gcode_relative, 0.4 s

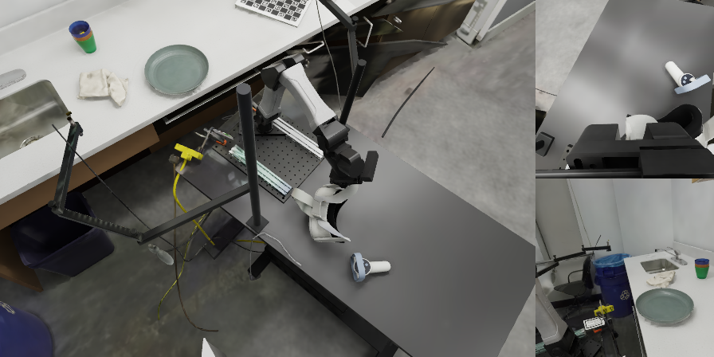R 309 249 64, 16 51 -85, 94 -34 -2, 8. Camera 869 -22 1208, -45 2 -89, 2 100 2

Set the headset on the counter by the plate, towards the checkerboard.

G91 G1 X-0.4 Y0.5 Z0.2 A0.0 B0.0 C0.0 S0.0
